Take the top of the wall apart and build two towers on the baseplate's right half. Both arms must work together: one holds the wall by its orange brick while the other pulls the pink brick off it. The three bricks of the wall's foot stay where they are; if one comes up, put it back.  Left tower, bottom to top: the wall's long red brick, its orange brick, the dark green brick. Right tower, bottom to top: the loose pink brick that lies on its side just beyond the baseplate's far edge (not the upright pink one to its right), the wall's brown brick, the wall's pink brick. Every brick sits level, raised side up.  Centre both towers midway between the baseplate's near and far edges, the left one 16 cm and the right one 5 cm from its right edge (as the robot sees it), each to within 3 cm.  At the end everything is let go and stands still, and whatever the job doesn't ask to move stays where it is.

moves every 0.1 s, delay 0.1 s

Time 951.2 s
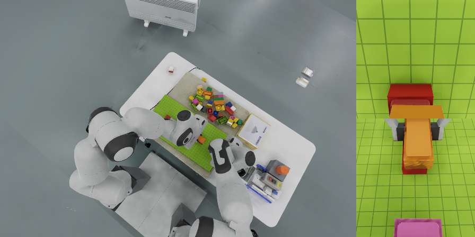C575 R555793285467591525559500581031e534664201 L531799303534591478556499583031e440672284

R502505499499493499490 L497503499500505500490
R501505498499494499490 L497503498500504500490
R501505498499497500490 L497503498499502500490
R501505498499497500490 L497503498
R501505498 L497503498
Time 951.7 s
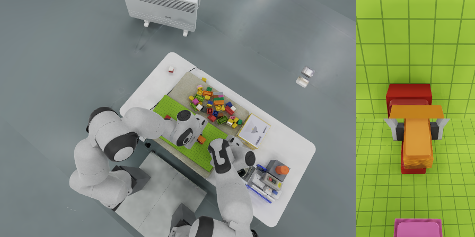C575 R555793285467591525559499581031e534664201 L531799303534591478557498582031e440672284

R501505498 L497503498
R501505498 L497503498
R501505498 L497503498
R501505498 L497503498
R501504498 L497503498
R501504499 L497503499
R501504499 L497503499
R502504499 L497503499
R502504499 L497503499
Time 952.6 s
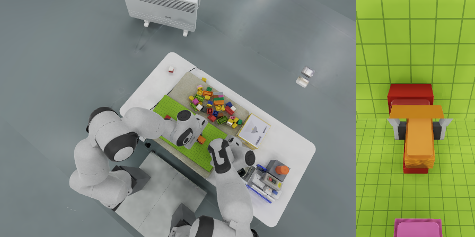C575 R555793285467591524557499582031e534664201 L531799303534591478557499582031e440672284

R502504499 L497502499
R502504499 L497502499
R502503499 L497502499
R501498497 L496497499
R501493496 L495492498
R501489496 L495488498
R501486496 L495485498
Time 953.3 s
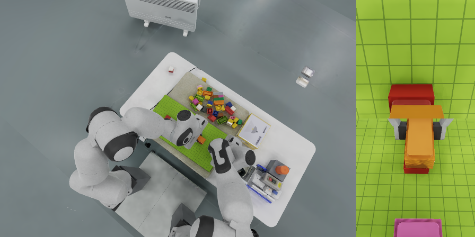C575 R555793285466591523556500583031e534664201 L531799302534591477558499582031e440672284

R501486496 L496485499
R501486496 L497485499
R501489496 L498488499
R501491496 L498490499
R501494496 L498492499
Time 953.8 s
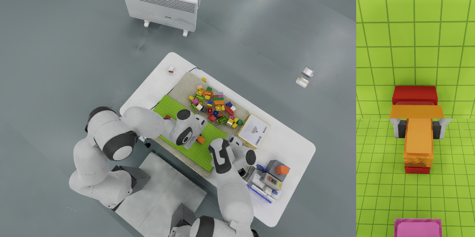C575 R555793285466591523555500583031e534664201 L530799302533591476558501581031e439672285

R500496496 L498494499
R500496496 L498495499
R500497497 L498496499
R500497497 L498496499
R500497497 L498496499
R500497497 L499495499
R500497497 L499495500
R500497497 L499495500
R500497497 L499495500
R499497497 L499495499
R499497497 L499495499
R499497497 L498495499
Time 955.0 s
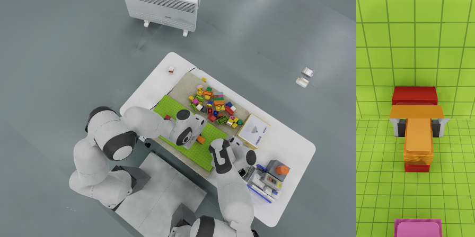C575 R556793285466591523556500583031e535664201 L530799302534591476557500582031e439671285

R499497498 L498496499
R499497499 L498496499
R499498500 L499498499
hold
hold
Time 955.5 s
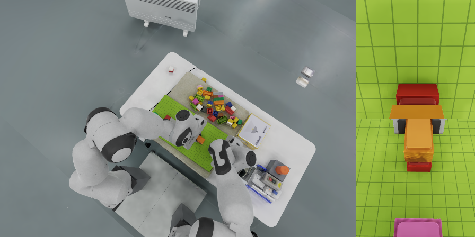C575 R556792284467591523556500583031e534663200 L529797302534591477557499582031e439670283

R499501501
R499501502
R499501502
R499501502
R499501502
R499501502
R499501502
R499501502
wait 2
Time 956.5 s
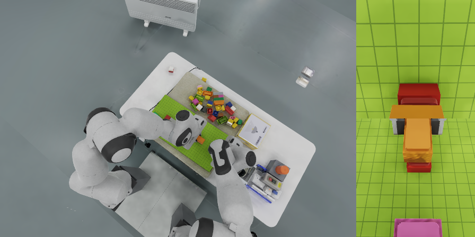C575 R555792284467591523557500582031e534663200 L529797302534591477557499582031e439670283

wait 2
R501504501 L501504501
R501507501 L502507501
R501508501 L502508501
R501510501 L502509501
R500510501500503500490 L502508501500496500490
R500508501500505500490 L502506502500493500490
R500506501499498500490 L503504503501500499490
R500505501499491500490 L503503503501509499490
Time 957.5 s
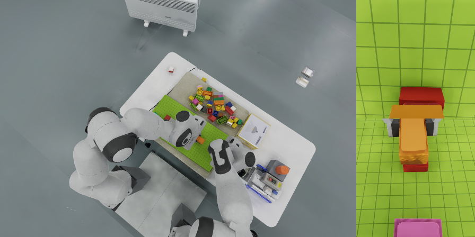C575 R555793284468591525559499581031e534664200 L529799301534591478555500584031e440671284

R501504501499497500490 L502503503501503499490
R501504501499503500490 L502503503500496500490
R502504502499499500490 L503503504500500500490
R502504502499494500490 L503503504500506500490
R502504501499495500490 L503503504501505499490
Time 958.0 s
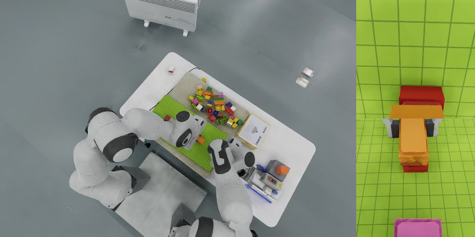C575 R555793284468591525559499581031e534664200 L529799301534591478555500583031e440671283

R502504501499497500490 L503503504500502499490
R502504501 L503503504
R502504501 L503503504
R502504501 L503503504
R502504501 L503503504
R502504501 L503503504
R502504501 L502503504
R502504501 L502503503
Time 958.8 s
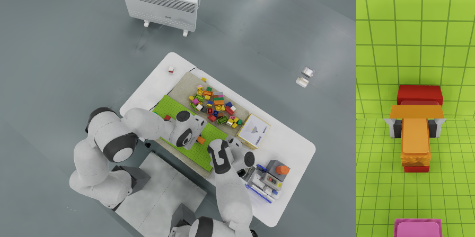C575 R555793284468592524558498582031e534664201 L530799302534591477556499583031e440671284

R502504501 L500503502
R502503501 L499503501
R502503501 L498503501
R501502501 L498503501
L498503501
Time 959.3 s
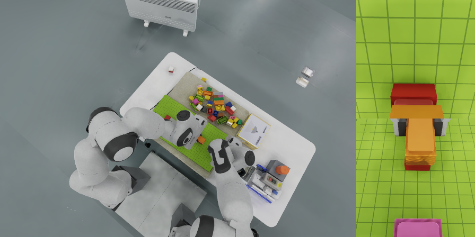C575 R555795285467592523556500583031e535665201 L531799302535591477556499583031e440672284

L498502501
L498502501
R501501500500503500490 L497497500
R500504499500505500490 L495492499
R500506499500501500490 L496488499
R500509498500498500490 L496484498
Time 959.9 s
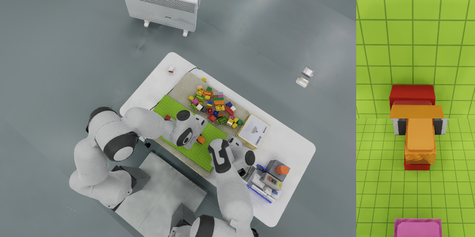C575 R555795285467592523557500582031e535665201 L530799303535591478556499583031e440672285

R500509498 L497485496
R499511497 L497486496
R499512496500500500490 L497487496
R499512496 L497490496
R499512496 L497492495
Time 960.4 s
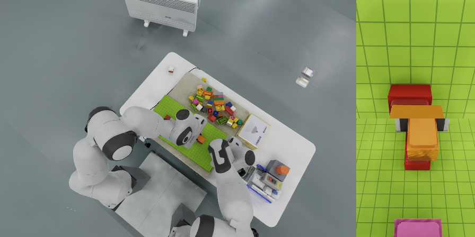C575 R555795285467592523556500583031e535665202 L530798303535591477556499583031e439672285

R499512496 L497494495
R499512496 L497496495
R499512496 L497497496
R499512496 L497498496
R499512496 L497498496
R499512496 L497497496
R499512496 L497496496
R499512496 L497496497
R499512496 L497496497
R499512496 L497496497
R499512496 L497496497
R499512496 L497496497
R499512496 L497496497
R499512496 L497495498
R499512496 L498495499
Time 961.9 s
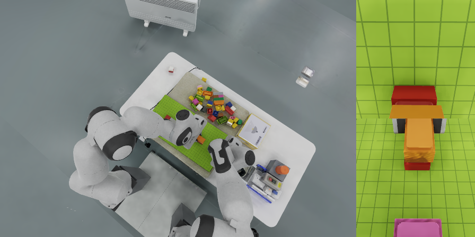C575 R555795285467592523556500583031e535665202 L530798302535591477557499582031e439671285

R499512496 L498496499
R499512496 L499498499
R499512496
R499512496
R499512496 L502501500
